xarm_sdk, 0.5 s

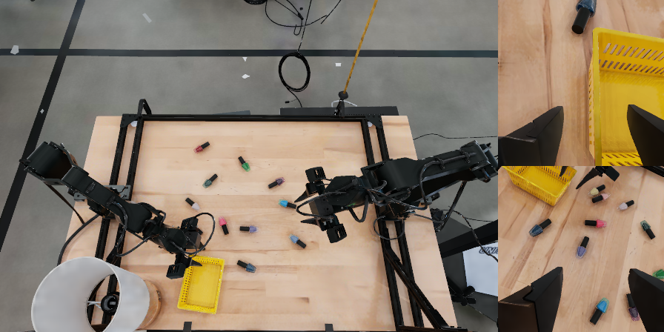R -70 -124 262, -4 68 -74, 92 31 24, 46. L -156 158 57, -26 -61 -75, -96 13 23, 44. Camera -296 10 1035, 41 0 -91, 1 -100 0
right.set_servo_cartesian([-69.9, -124.2, 261.5, 162.2, -39.4, 119.9])
right.set_gripper_position(490)
left.set_servo_cartesian([-155.6, 158.4, 57.4, 162.6, -38.3, -86.6])
left.set_gripper_position(473)

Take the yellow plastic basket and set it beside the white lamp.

right.set_servo_cartesian([-69.9, -124.3, 261.3, 162.3, -39.3, 119.8])
right.set_gripper_position(487)
left.set_servo_cartesian([-158.5, 151.9, 166.3, 162.4, -38.5, -86.4])
left.set_gripper_position(489)
